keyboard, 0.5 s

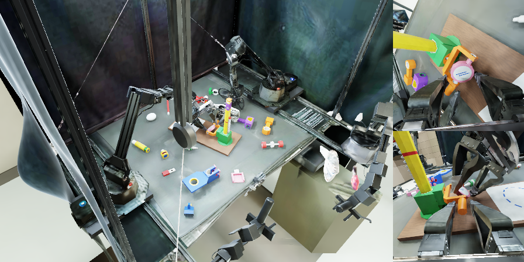R 96 969 1028, -52 -4 -85, -84 16 51, 24. L 66 962 996, 58 71 -39, -80 59 -13, 50. Camera 1017, 0 71 71, 100 0 0

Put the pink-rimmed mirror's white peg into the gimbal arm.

R> d10 r2 w29 i3 j3 x1
